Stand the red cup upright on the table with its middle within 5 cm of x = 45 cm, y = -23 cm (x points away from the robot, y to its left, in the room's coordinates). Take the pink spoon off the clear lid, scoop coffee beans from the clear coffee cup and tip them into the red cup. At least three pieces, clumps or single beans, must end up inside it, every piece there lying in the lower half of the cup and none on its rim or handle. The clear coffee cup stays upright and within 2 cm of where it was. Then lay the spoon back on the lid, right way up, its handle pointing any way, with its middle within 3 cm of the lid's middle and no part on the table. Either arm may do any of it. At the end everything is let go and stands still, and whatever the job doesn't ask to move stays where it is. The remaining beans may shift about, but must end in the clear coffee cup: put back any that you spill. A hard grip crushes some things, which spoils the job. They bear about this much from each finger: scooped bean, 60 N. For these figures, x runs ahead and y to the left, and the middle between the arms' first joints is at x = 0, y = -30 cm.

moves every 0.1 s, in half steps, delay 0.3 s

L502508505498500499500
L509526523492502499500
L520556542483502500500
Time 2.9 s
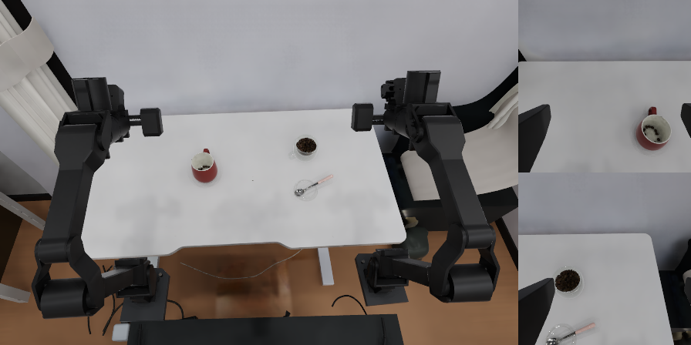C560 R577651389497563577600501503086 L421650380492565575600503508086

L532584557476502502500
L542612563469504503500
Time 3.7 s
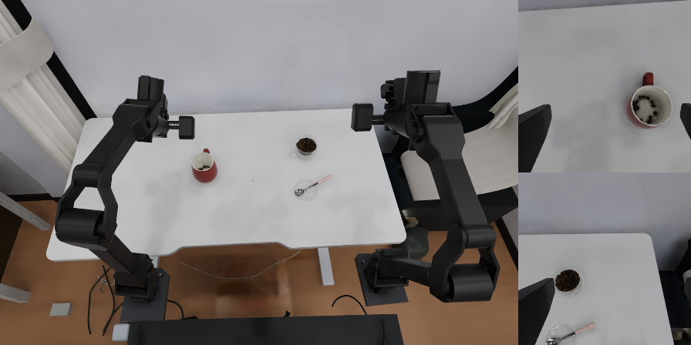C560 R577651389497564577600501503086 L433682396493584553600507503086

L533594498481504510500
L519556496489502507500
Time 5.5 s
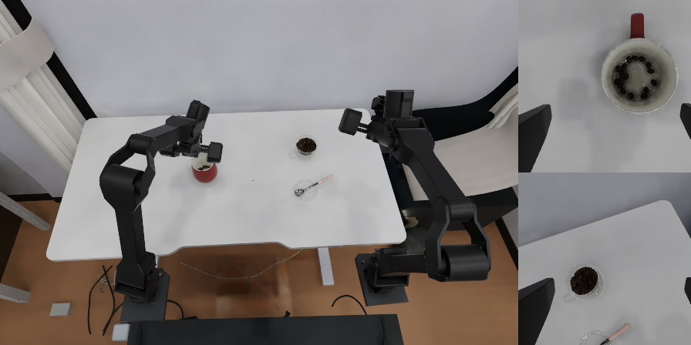C560 R575674397492566574595526486086 L447718398485594530598518494086

R491620469486528542500
R490610458485528539500
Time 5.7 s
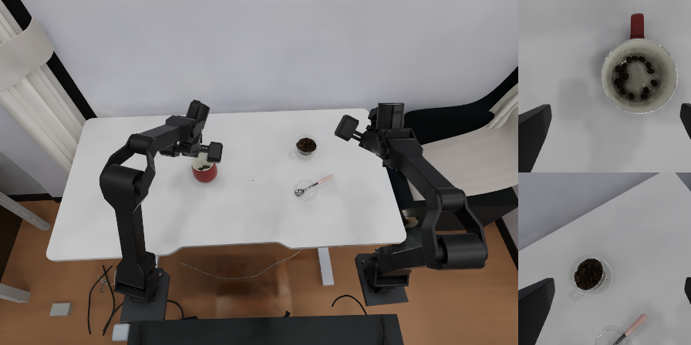C560 R574691397489569572587542473086 L447718398485594530598518494086

R492596452486526536500
R491582450487522534500
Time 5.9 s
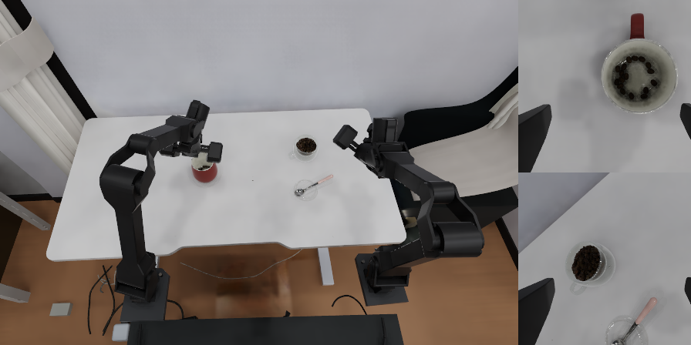C560 R573703395486570570576553463086 L447718398485594530598518494086

R493566450489520528500
R493550457491516524500
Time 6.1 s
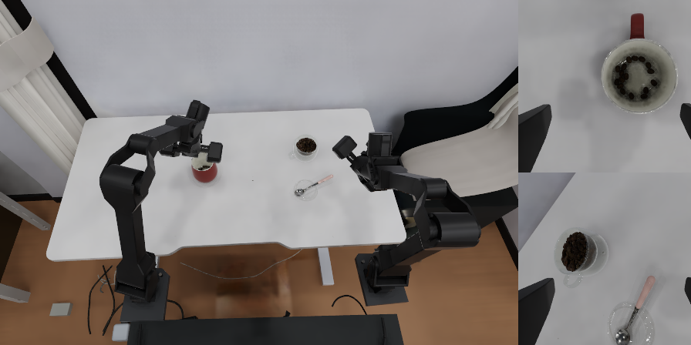C560 R572714390484571568565560453086 L447718398485594530598518494086

R496534466494514517500
R497520480496508511500
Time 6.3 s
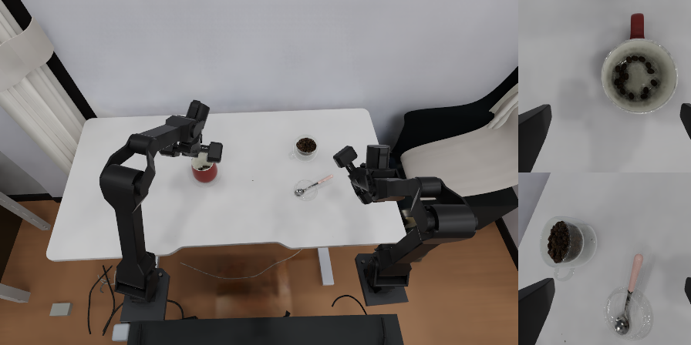C560 R572720386482572567556564447086 L447718398485594530598518494086

R498508493
hold
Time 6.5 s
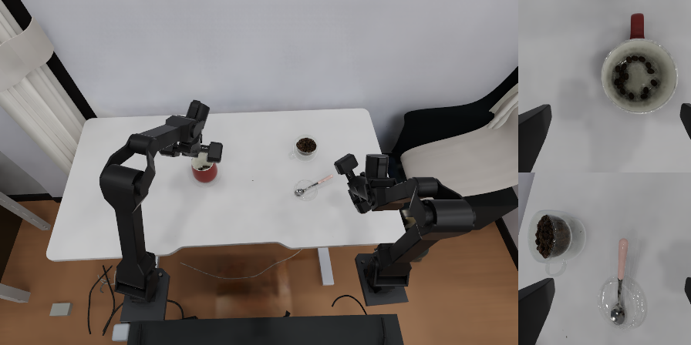C560 R571726381480572566545567441086 L447718398485594530598518494086

hold
hold
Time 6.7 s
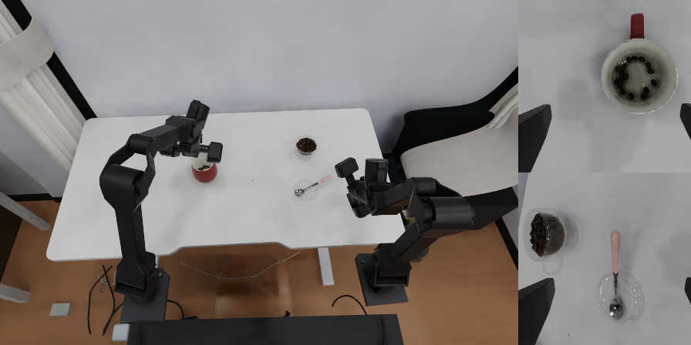C560 R571728379479572566542567439086 L447718398485594530598518494086

hold
R499502502500500500493 L499502502500500500490
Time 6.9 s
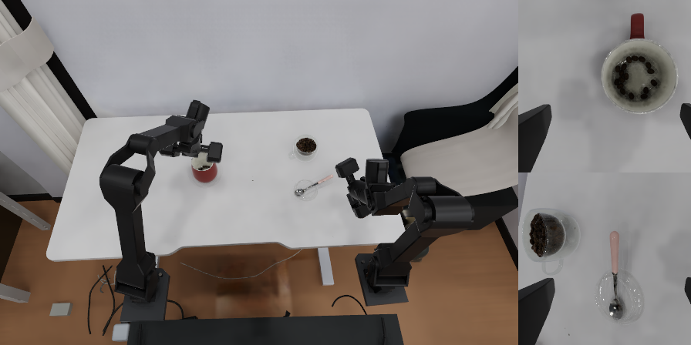C560 R571728379479572566541568439086 L447718398485594530598518494086

R499504504500500500493 L499506502500500500490
R499510508500500500490 L493510506500500500487
R498512512 L493516506500500500493
R496514516500500500488 L493522508502500501488
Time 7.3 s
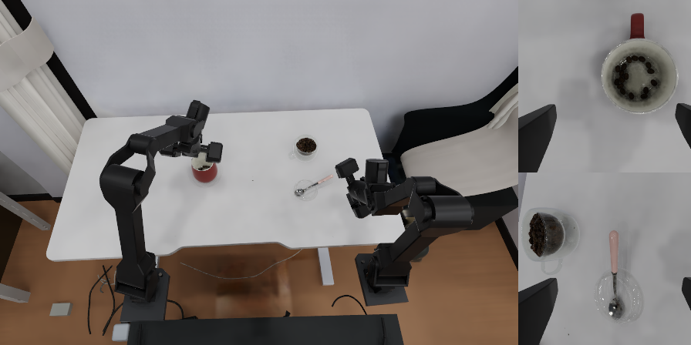C560 R571728379479572565541567439082 L447718398485594530598518494079

R495518518 L491526507500500500493
R495520519500500500489 L492524510500500500488
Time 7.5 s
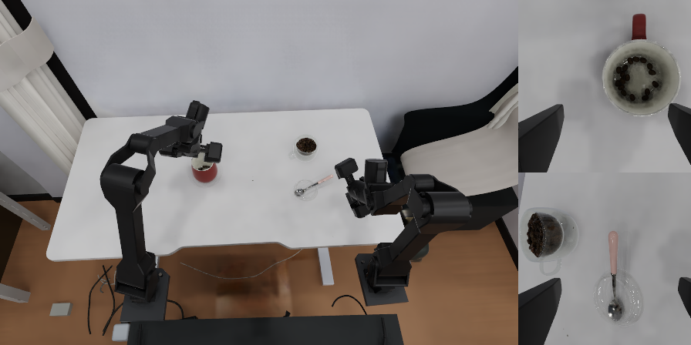C560 R570729380478573565541567439072 L446720399485594530598518494066

R495520519 L490524509500500500493
R497518520501500498489 L492526510500500500488
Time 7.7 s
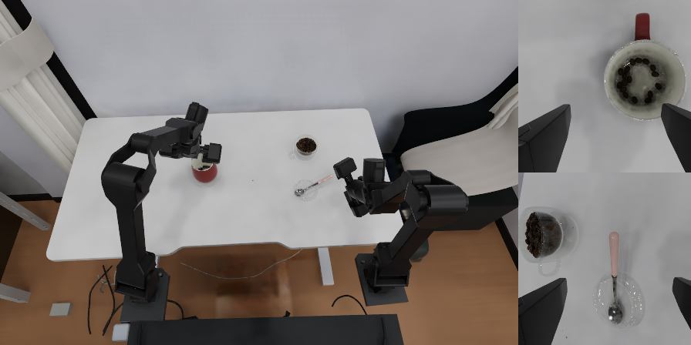C560 R570731382478573565542567439065 L445722399485594530598518494057

R497518518501498498495 L493526508500502500492
R495518519502498501489 L493528508500500500495
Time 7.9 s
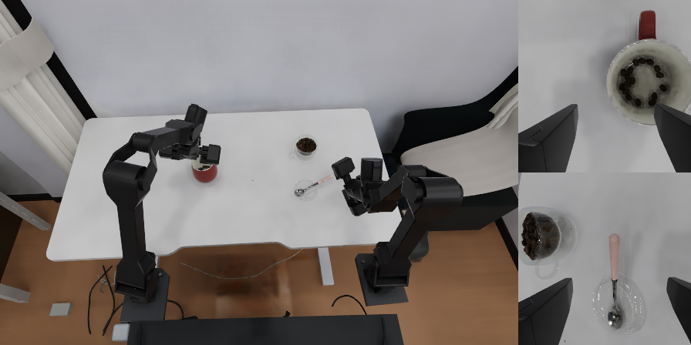C560 R569733383478573565542567439059 L444724400485594530598518494048

R495520518 L493528508
R495520518500500500489 L493526508
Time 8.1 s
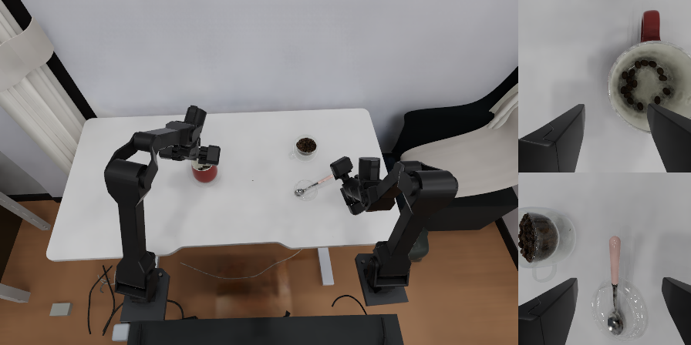C560 R569735385478573565542567439055 L444726401485594530598518494041

R494520517 L494524511
R495520519500500500489 L496526511
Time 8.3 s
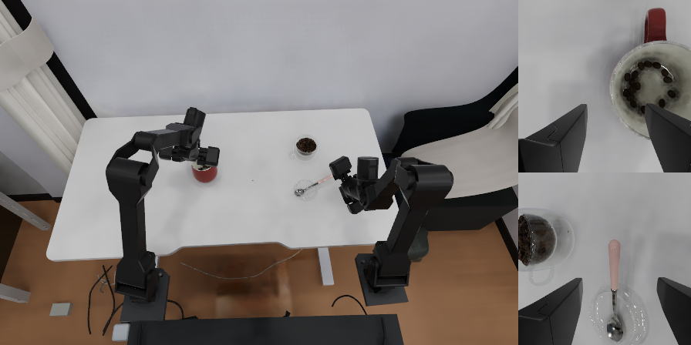C560 R569737387478573565543567439044 L443730402485594530598518494037

R495520519500500500495 L494526511
R495520519500498500495 L496526509
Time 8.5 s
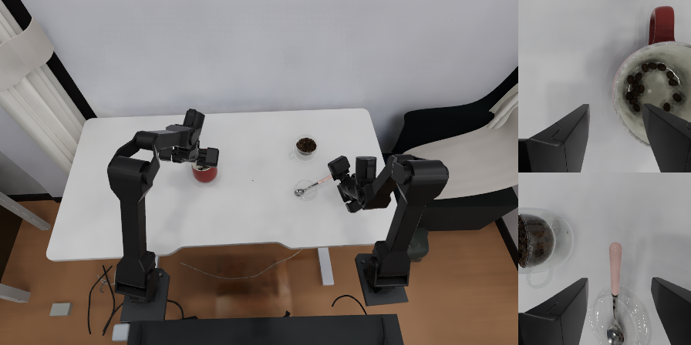C560 R568739389478573565543567440038 L442732402485594530598518494035

R497518520 L498524510
R493518519 L498522512
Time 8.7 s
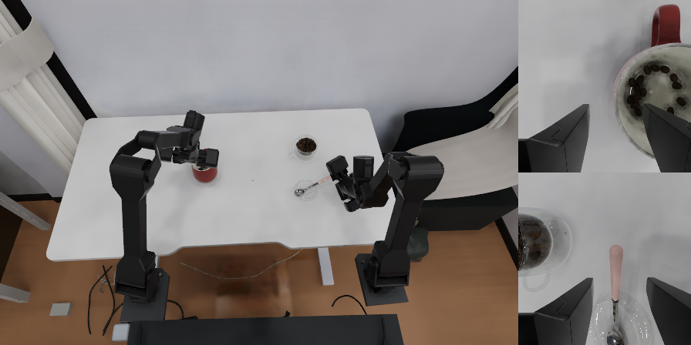C560 R568741390478573565543567439030 L442735403485594530598518494035

R495518519 L496522509
R495518519 L497514507
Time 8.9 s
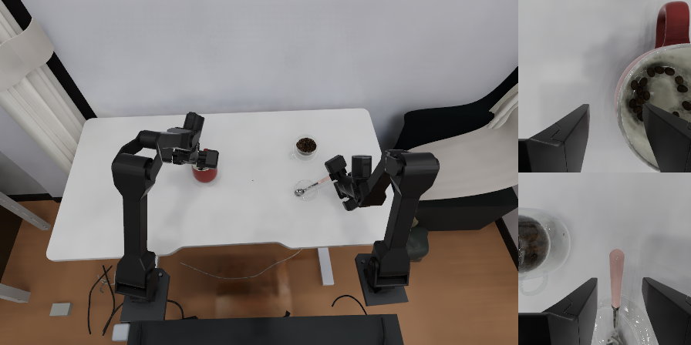C560 R567743392477573564543567440029 L441738404485594530598518494035

R495518519 L499508504
R495510513 L499502504
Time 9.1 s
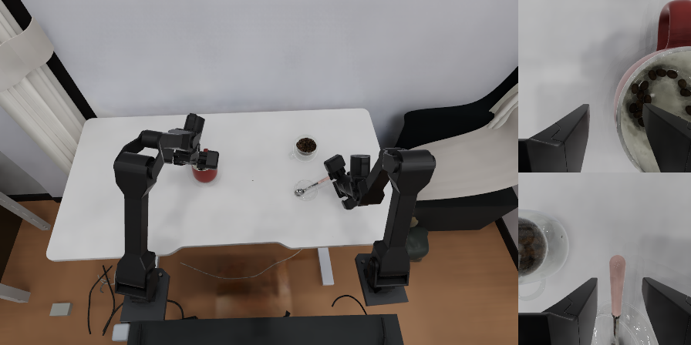C560 R567745394477573564544567440029 L441740405485594530598518494035

R496510509
R498512512
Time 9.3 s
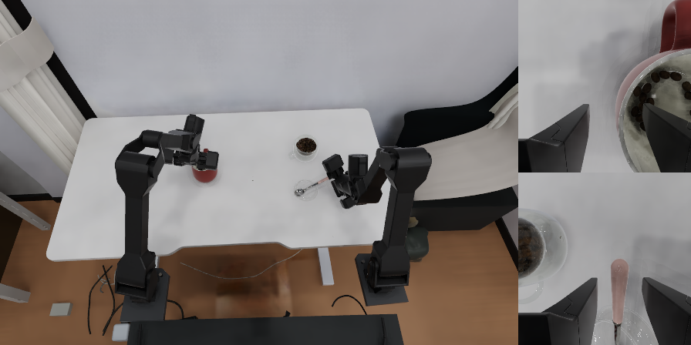C560 R566747396477573564544567440029 L441741405485594530598518494035

R498510512
R497506507
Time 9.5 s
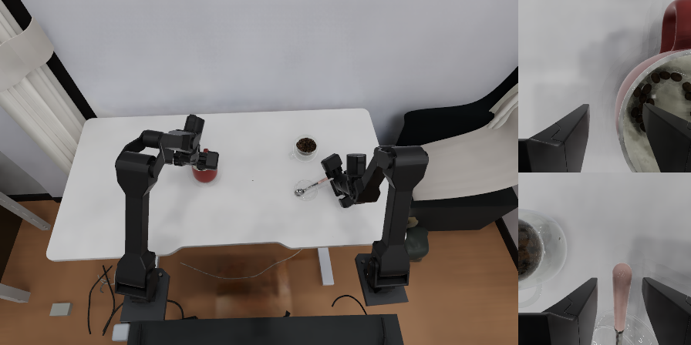C560 R565748397477573564544567440029 L441741405485594530598518494035

R499504502
R499500502
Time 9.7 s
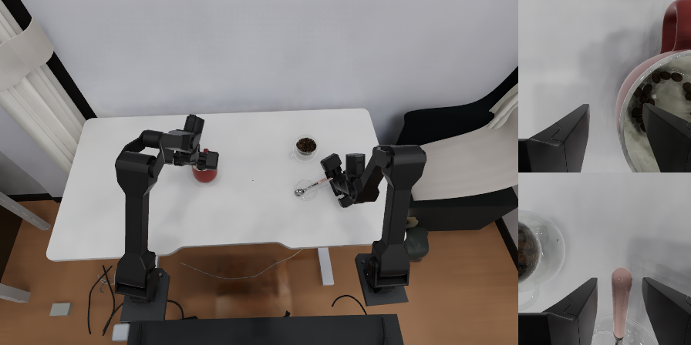C560 R565749398477573564544567440029 L441741406485594530598518494035

R501500503500500500471 L502500501500502500464
R501500503500500500471 L501502498500502500464
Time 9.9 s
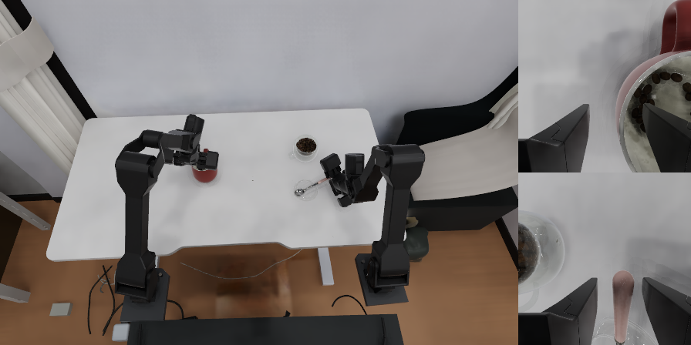C560 R565750398477573564544567440029 L441741406485594530598518494035

R501498503502500501484 L500500500500500500479
R500500500500500500491 L499502497498500499494
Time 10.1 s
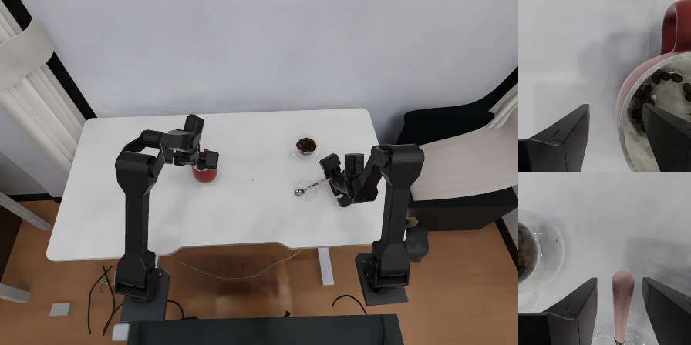C560 R565750398477573564544567440022 L441741406485594530598518494028

R501502498500500500491 L500500500500500500494
R500500500500500500491 L500500500500500500494
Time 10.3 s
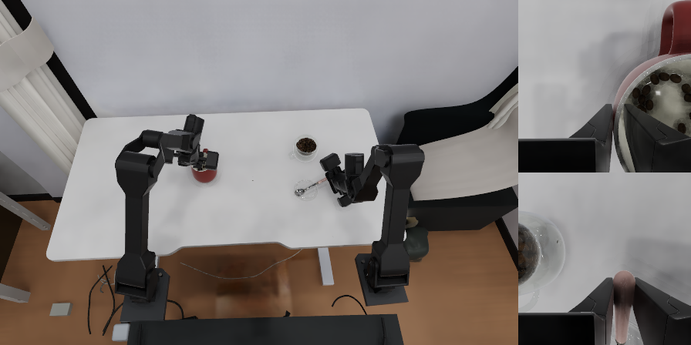C560 R565750399477573565544567440009 L441741406485594530598518493006

R502498501 L501498498
R506498502 L500494500
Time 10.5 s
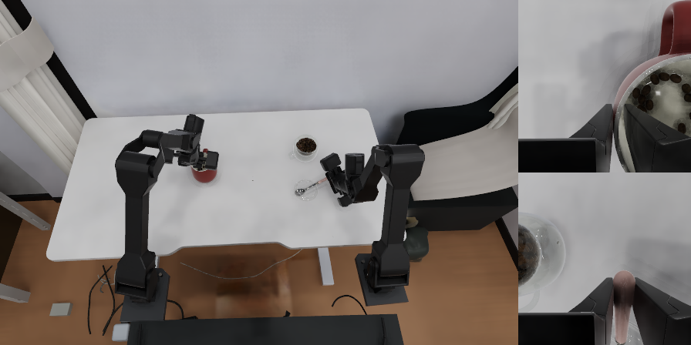C560 R565750399477573565544567440009 L441741406485594530598518493006

R511492506 L500486500
R514488508 L499480502
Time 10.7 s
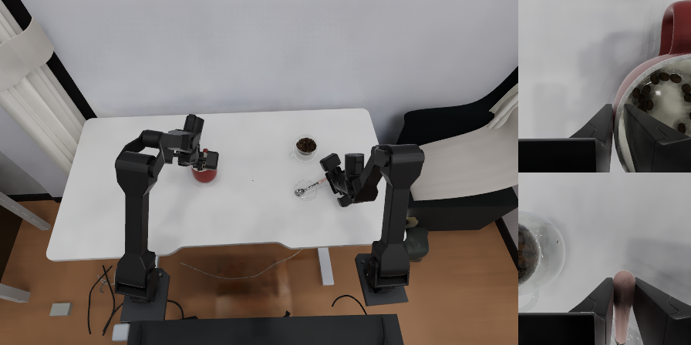C560 R565750399477573565544567440009 L441741406485594530598518493006

R516484508 L501474503
R514482508 L500468506
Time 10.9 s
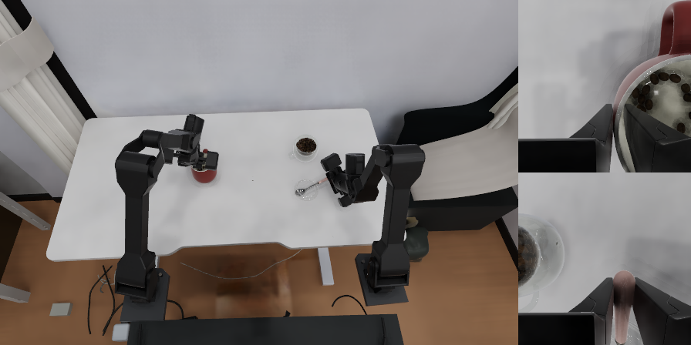C560 R566750399477573565543567440009 L441741405485594529598518493006

R511482506 L500470504
R509482504 L499474504
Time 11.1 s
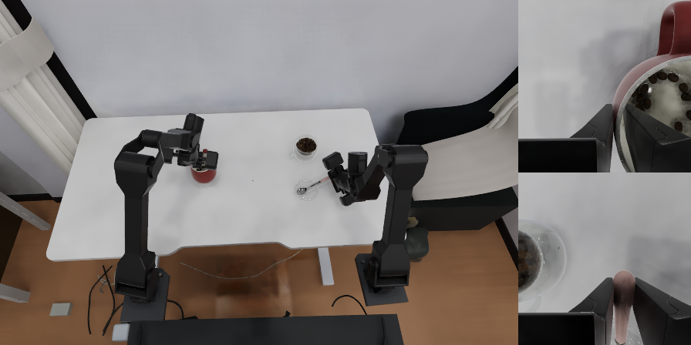C560 R567749399477573564543567439009 L441740405485595529598518493005

R504486501 L499480504
R499488502 L499484504
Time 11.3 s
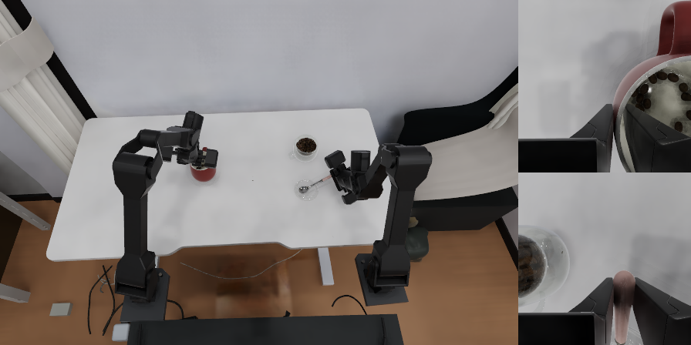C560 R569747400477573564543567439009 L441737405485595529598518493005

R499494502 L501490503
L502492505
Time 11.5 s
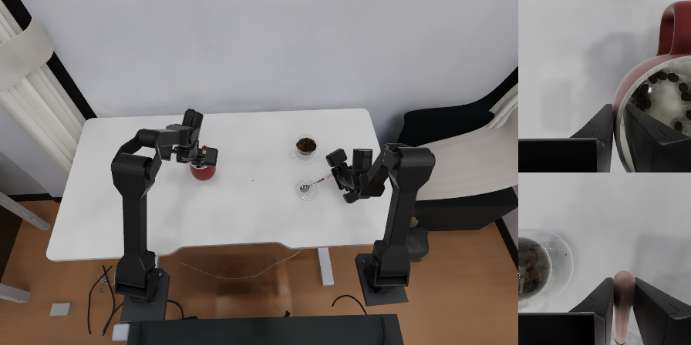C560 R570746400477573564543567439009 L441735405485595529598518493005

L500494504
L499494504
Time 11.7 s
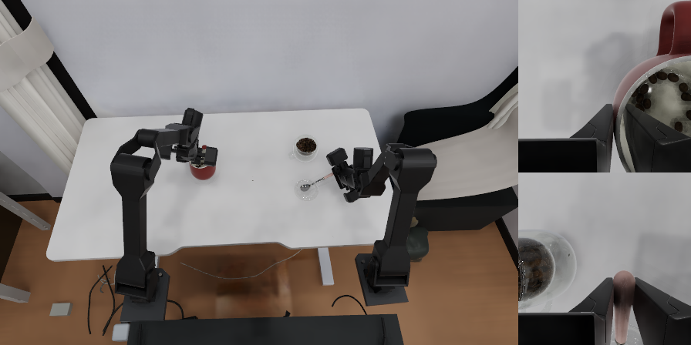C560 R570745400477573565543567440009 L441734405485595529598518493005

L500494504
L500494504
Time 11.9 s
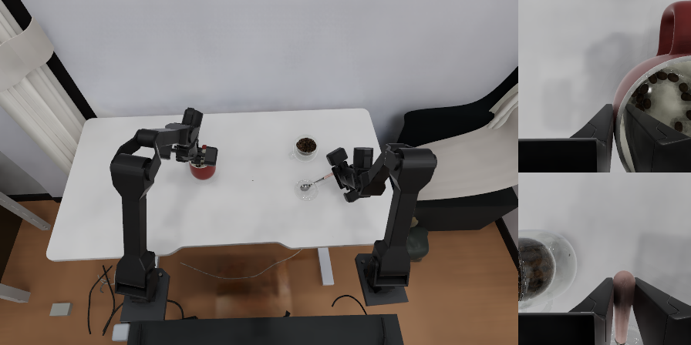C560 R570745400477573564543567440009 L441734405485595529598518493005

hold
hold
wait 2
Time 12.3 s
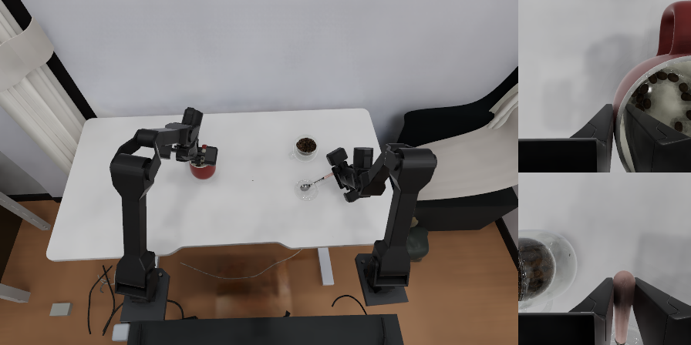C560 R570745400477573564543567440009 L441734405485594529598518493005

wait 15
L540506509500508500495
L624514522500528500495
L695520523500542500495
L675520507501538498495
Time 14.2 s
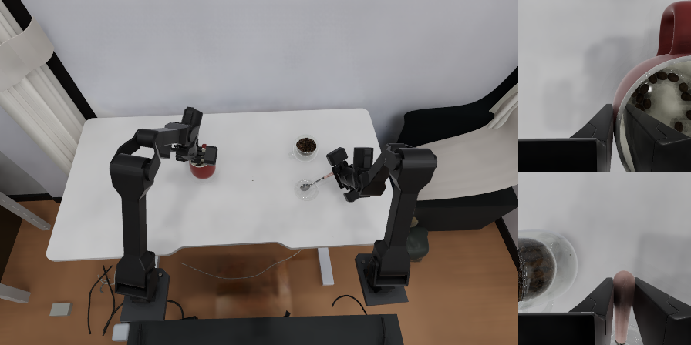C560 R570744400477573565543567440009 L441734406485594529598518493005

L582510499500516500495
L511504500
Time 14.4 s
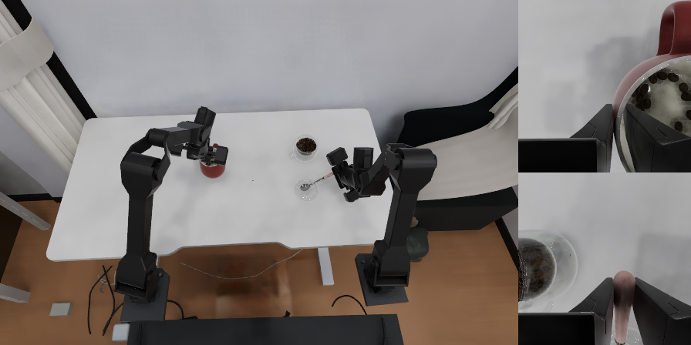C560 R570744400477573565543567440009 L455735408488594531597518482005

L492498503
hold
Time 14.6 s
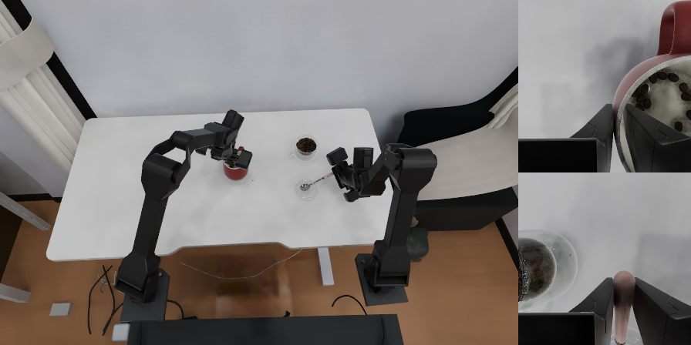C560 R570744400477573565543567440009 L472737408493595532594517470005

hold
hold
